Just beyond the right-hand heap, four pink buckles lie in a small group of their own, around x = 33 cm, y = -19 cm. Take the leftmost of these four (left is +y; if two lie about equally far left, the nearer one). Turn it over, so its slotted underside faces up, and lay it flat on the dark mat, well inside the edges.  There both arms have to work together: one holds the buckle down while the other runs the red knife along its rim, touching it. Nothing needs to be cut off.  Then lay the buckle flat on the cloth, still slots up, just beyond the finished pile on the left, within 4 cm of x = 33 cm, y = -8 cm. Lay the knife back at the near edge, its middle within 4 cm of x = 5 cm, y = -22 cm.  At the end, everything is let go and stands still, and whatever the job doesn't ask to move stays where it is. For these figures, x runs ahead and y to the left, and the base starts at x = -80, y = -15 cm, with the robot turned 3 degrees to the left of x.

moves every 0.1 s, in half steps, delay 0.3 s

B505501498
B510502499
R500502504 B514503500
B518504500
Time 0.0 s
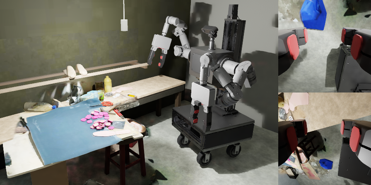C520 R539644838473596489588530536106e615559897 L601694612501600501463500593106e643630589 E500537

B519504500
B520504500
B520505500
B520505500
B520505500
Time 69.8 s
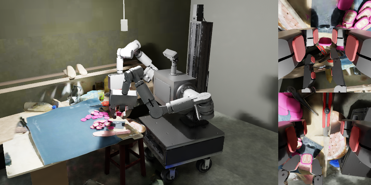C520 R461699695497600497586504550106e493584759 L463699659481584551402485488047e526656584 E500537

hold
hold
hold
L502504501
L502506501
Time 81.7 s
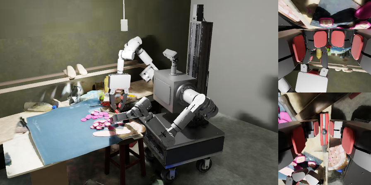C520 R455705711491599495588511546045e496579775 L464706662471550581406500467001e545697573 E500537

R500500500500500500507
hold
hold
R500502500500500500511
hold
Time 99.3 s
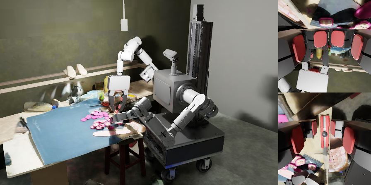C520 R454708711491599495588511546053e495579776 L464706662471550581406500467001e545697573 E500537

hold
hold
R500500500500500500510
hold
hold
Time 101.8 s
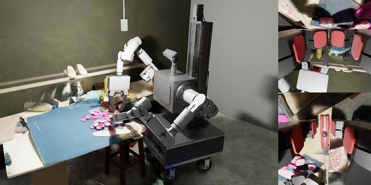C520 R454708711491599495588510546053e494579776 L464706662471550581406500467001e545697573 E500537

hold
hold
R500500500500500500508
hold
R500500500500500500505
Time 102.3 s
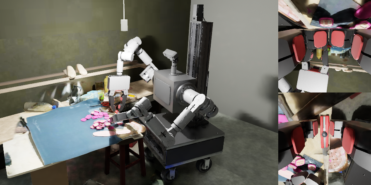C520 R454708712491599495588510546044e494579776 L464706662471550581406500467001e545697573 E500537

hold
hold
R500500500500500500507
hold
hold
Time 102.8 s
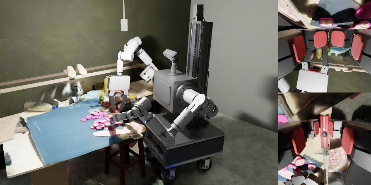C520 R454708712491599495588510546047e494579776 L464706662471550581406500467001e545697573 E500537

R500502500500500500511
hold
hold
R500500500500500500508
hold
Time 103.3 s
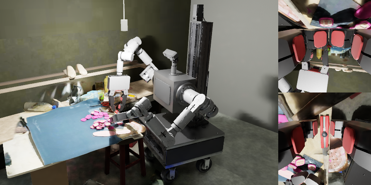C520 R454708712491599495588510546046e494579776 L464706662471550581406500467001e545697573 E500537

R500502500500500500506
hold
hold
R500500500500500500508
hold
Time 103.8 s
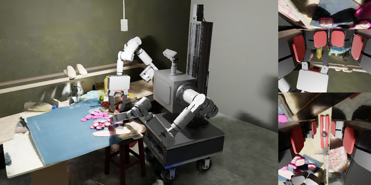C520 R454708712491599495588510546046e494579776 L464706662471550581406500467001e545697573 E500537

hold
R500502500500500500511
hold
hold
R500500500500500500508
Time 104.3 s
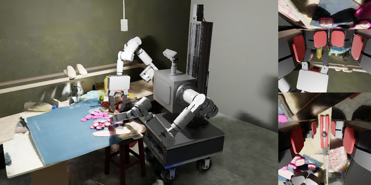C520 R454708712491599495588510546050e494579776 L464706662471550581406500467001e545697573 E500537

hold
R500500500500500500505
hold
hold
R500502500500500500507
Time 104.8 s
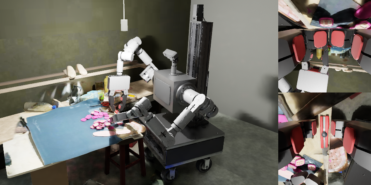C520 R454708712491599495588510546054e494579776 L464706662471550581406500467001e545697573 E500537

hold
hold
R500500500500500500511
hold
hold
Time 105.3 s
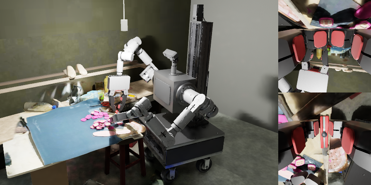C520 R454708712491599495588510546047e494579776 L464706662471550581406500467001e545697573 E500537

R500502500500500500508
hold
R500500500500500500506
hold
hold
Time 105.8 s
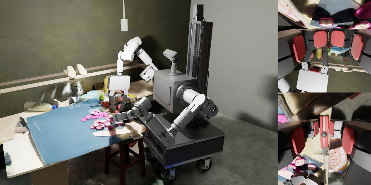C520 R454708712491599495588510546047e494579776 L464706662471550581406500467001e545697573 E500537

R500500500500500500507
hold
hold
R499502502500500500511
hold
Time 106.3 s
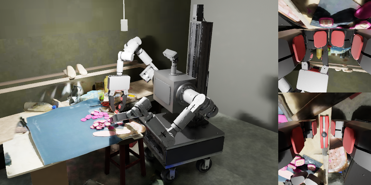C520 R454708712491599495588510546045e494579776 L464706662471550581406500467001e545697573 E500537

hold
R500500500500500500508
hold
hold
hold
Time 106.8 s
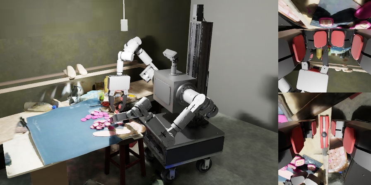C520 R454708712491599495588510546048e494579776 L464706662471550581406500467001e545697573 E500537

hold
R500500500500500500507
hold
hold
R500502500500500500509
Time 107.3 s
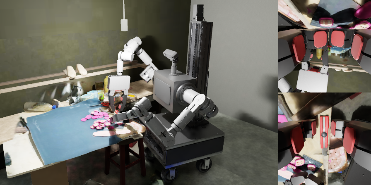C520 R454708712491599495588510546054e494579776 L464706662471550581406500467001e545697573 E500537

hold
hold
R500500500500500500509
hold
hold
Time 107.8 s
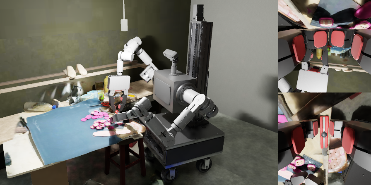C520 R455708712491599495588510546049e494579776 L464706662471550581406500467001e545697573 E500537

hold
hold
R500500500500500500508
hold
R500504500
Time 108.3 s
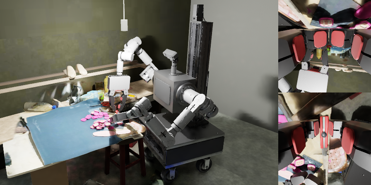C520 R455708712491599495588510546046e494579776 L464706662471550581406500467001e545697573 E500537

R500506500499500502511
R499506497
hold
R500502500500500500509
R500504500
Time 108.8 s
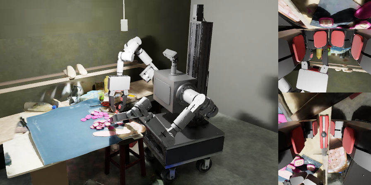C520 R455709712491599495588510547046e495579776 L464706662471550581406500467001e545697573 E500537

R501506498500500500505
R501504498
R500504500
R500506500500500500508
R500506500
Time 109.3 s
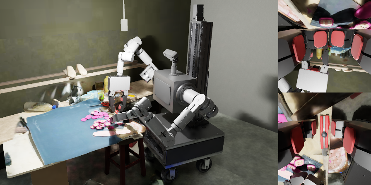C520 R454709711490599494588511546046e495579776 L464706662471550581406500467001e545697573 E500537

hold
R500504500500500500511
R500506500
R500504500
R500504500500500500509
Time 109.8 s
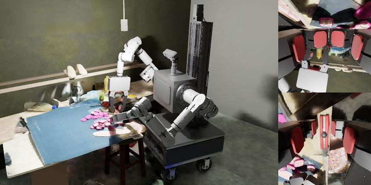C520 R454710711490599494588511546051e495579776 L464706662471550581406500467001e545697573 E500537

R501504498
R500504500
R500504500
R500506500
R500504500500500500506
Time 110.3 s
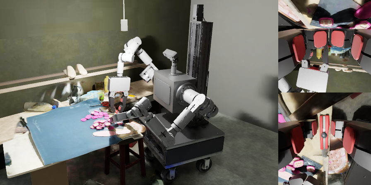C520 R454711711490599494588511546053e495579775 L464706662471550581406500467001e545697573 E500537

R500504500
R501506498
R500504500500500500508
R500504500
R500504500
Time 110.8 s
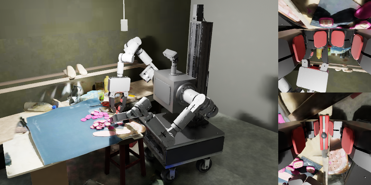C520 R454712711490599494588511546046e494579775 L464706662471550581406500467001e545697573 E500537

R500506500
R500508500
R500500500
R500500500
R500496500
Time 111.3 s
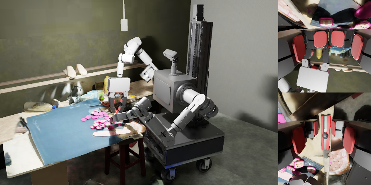C520 R454712711489599494588512546050e494579775 L464706662471550581406500467001e545697573 E500537

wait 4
L504502512
L507502525
L506502526
L508502527
L508502527
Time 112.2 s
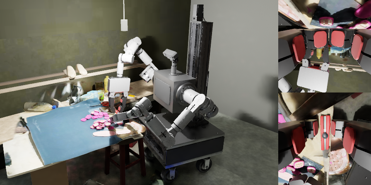C520 R454712711490599494588512546050e494579775 L464706663470550581406499466001e545698573 E500537

L507504529
L506504526
L507504525e504506500
L506502526e504506500
L506502526
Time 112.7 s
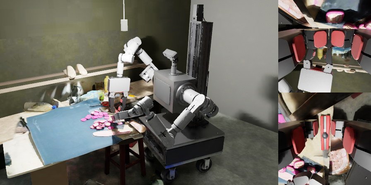C520 R454712711490599494588512546050e494579775 L466707670471550581406499466001e545700577 E500537

L508504527
L508502527
L506502526
L507504525
L505502515
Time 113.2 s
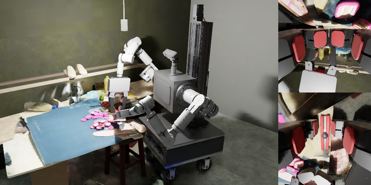C520 R454712711490599494588512546050e494579775 L468707677471550581406499466001e545702579 E500537

L503502514503500499500
L504502517e503504497
L504502517e502502496
L505500515
L504502512
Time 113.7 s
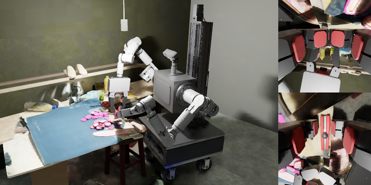C520 R454712711490599494588512546050e494579775 L469707682471549582406500466001e546703581 E500537

L504502512
L502502512
L502502510
L503502508
L503500508
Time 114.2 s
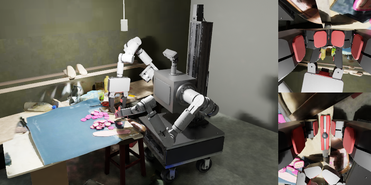C520 R454712711490599494588512546050e494579775 L470708686471549582406500466001e546704582 E500537

L501500507
L500502506
L501502507
L502500505
L500500504
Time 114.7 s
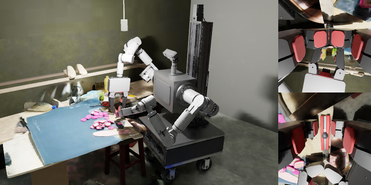C520 R454712711490599494588512546050e494579775 L471708688471549582406500466001e546704583 E500537

L500500504
L500500504
L502502505
L502502505
L500502504
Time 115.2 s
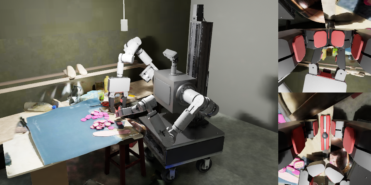C520 R454712711490599494588512546050e494579775 L471708689471549582406500466001e546705584 E500537

L500500504
L502500505
L502502505
hold
hold
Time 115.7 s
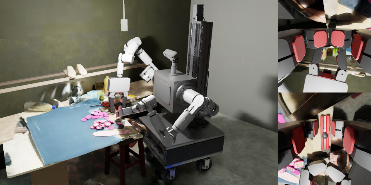C520 R454712711490599494588512546050e494579775 L471708690471549582406500466001e546705584 E500537

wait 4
L502504501
L502504501
L502506501
L502506501
L502506501
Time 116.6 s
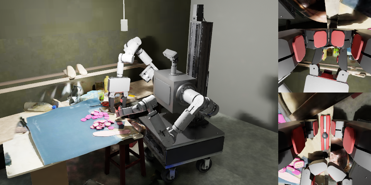C520 R454712711490599494588512546050e494579775 L472709691471549582406500466001e546705585 E500537

L503506499498498499500
L503506499
L502506501
L502506501
L502504501
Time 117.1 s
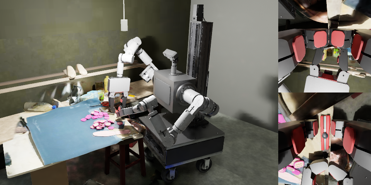C520 R454712711490599494588512546050e494579775 L472709692470549582406500466001e547706585 E500537

L500506500
L500506500
L501506498
L501506498
L500506500
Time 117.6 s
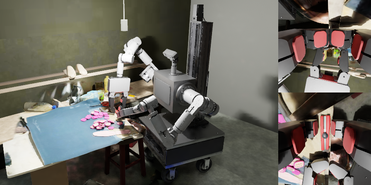C520 R454712711490599494588512546050e494579775 L473710692470550582406501466001e547707586 E500537

L500506500
L500506500
L500506500
L500506500
L500506500
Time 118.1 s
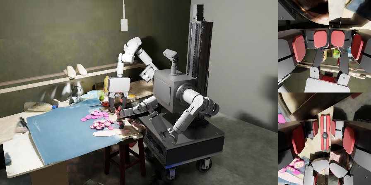C520 R454712711490599494588512546050e494579775 L473711692470549582406501466001e548707586 E500537

L500506500
L500506500
L501506498
L501508498
L500508500
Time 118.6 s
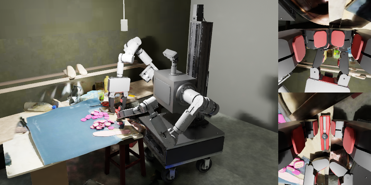C520 R454712711490599494588512546050e494579775 L473712692470549582406501466001e549708586 E500537

L500500500
L500500500
hold
hold
hold
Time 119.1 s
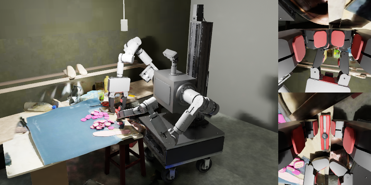C520 R454712711490599494588512546050e494579775 L473712692470549582406500466001e549708586 E500537

R502502501499500502493
R504504502500500500493
hold
R501504503500500500496
R502504501500500500489
R502504501500500500506
R502502501500500500487
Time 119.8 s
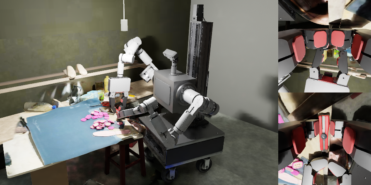C520 R455712711490599495588512546038e495579775 L473712692470549582406500466001e549708586 E500537

R501502503500500500490
R500502500500500500488
hold
R500500500500500500506
R500500500500500500506
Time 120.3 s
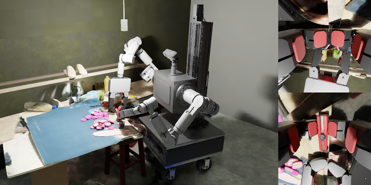C520 R455713711490599494588512546013e495579775 L473712692470549582406500466001e549708586 E500537

R500502500500500500506
hold
R500502500500500500506
R500502500500500500506
R500502500
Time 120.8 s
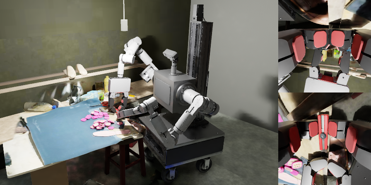C520 R455712711490599494588512547009e495579775 L473712692470549582406500466001e549708586 E500537

hold
R500504500500500500506
hold
hold
R500502500500500500506
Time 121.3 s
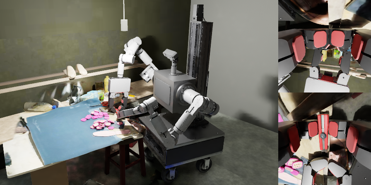C520 R455713711490599494588512547013e495579775 L473712692470549582406500466001e549708586 E500537

hold
R500500500
R500500500500500500506
hold
R500500500
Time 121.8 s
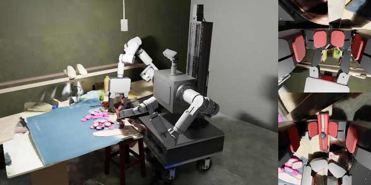C520 R455713711490599494588512547007e495579775 L473712692470549582406500466001e549708586 E500537

R500498500500500500506
R500500500500500500506
hold
R500500500500500500506
R500500500500500500506
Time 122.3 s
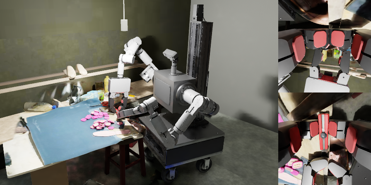C520 R455713711490599494588512547014e495579775 L473712692470549582406500466001e549708586 E500537

hold
R500500500500500500506
R500500500500500500506
hold
hold
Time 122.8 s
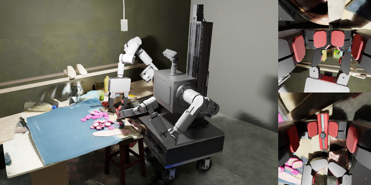C520 R455713711490599494588512547010e495579775 L473712692470549582406500466001e549708586 E500537

R500502500500500500506
hold
hold
R500500500500500500506
hold
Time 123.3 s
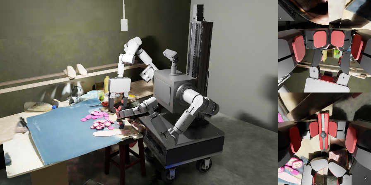C520 R455713711490599494587512547011e495579775 L473712692470549582406500466001e549708586 E500537

hold
R500500500500500500506
hold
hold
R500502500500500500506
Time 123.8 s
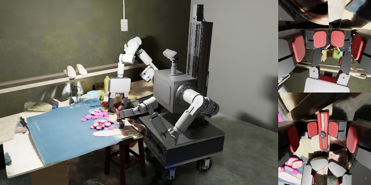C520 R455713711490599494587512547006e495579775 L473712692470549582406500466001e549708586 E500537

R500502500500500500506
hold
R500500500500500500506
R500500500500502500506
hold
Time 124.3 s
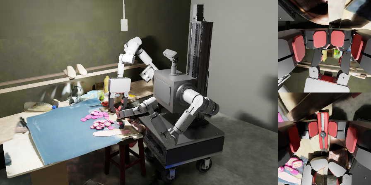C520 R455713711490599494588512547008e495579775 L473712692470549582406500466001e549708586 E500537

R500502500500500500506
R500502500500500500506
R500500500500500500505
hold
R500500500500500500506
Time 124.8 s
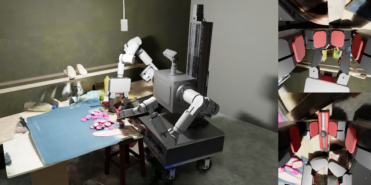C520 R455713711490599494588512546013e495579775 L473712692470549582406500466001e549708586 E500537

hold
hold
R500502500500500500506
hold
hold
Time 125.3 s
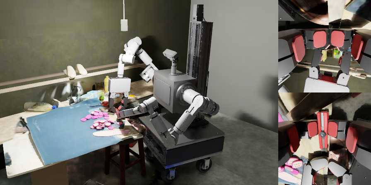C520 R455713711490599494588512546009e495579775 L473712692470549582406500466001e549708586 E500537

R500500500500500500506
hold
hold
R500502500500500500506
R500500500500500500506
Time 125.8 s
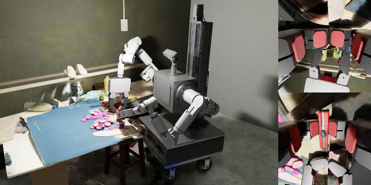C520 R455713711490599494588512546012e495579775 L473712692470549582406500466001e549708586 E500537

hold
R500500500500500500506
R500502500500500500506
hold
R500500500500500500506
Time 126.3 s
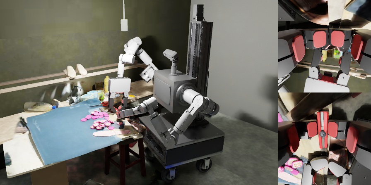C520 R455713711490599494588512547010e495579775 L473712692470549582406500466001e549708586 E500537

R500500500500500500506
hold
R500502500500500500505
R500500500500500500506
hold
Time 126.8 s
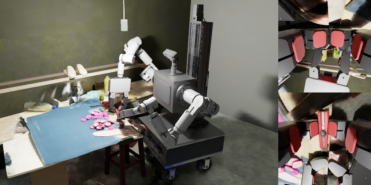C520 R455713711490599494588512546010e495579775 L473712692470549582406500466001e549708586 E500537

hold
R500502500500500500506
hold
hold
R500500500500500500506
